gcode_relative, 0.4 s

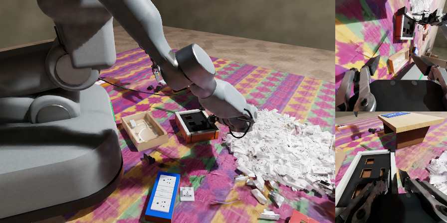R 501 20 61, 7 82 -56, 100 -8 0, 27. L 337 333 170, 1 -71 -70, -1 -70 71, 85. Camera -5 -793 663, 28 81 -51, 95 -32 0

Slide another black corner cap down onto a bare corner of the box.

T1 G91 G1 X-23.0 Y-39.3 Z31.2 A-0.7 B-0.4 C1.3 S27.9
